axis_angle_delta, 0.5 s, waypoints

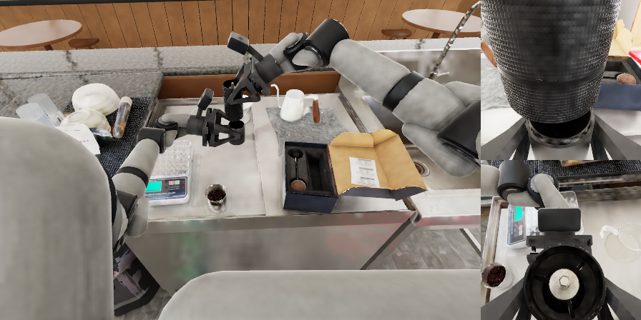R 599 83 236, 3 78 -62, 100 -4 -1, 49. L 593 76 126, -3 -99 -14, -100 3 2, 49. Base. Camera 61 59 550, 70 1 -72, 0 -100 -2

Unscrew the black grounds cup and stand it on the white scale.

right position: -1.1 -0.4 0.6; rotation: 0.31 -0.43 -0.85 1.9; gripper: 3.0
left position: 1.1 0.9 2.1; rotation: -0.07 -0.35 0.93 7.6; gripper: 3.0
base: 0.0 0.0 0.0
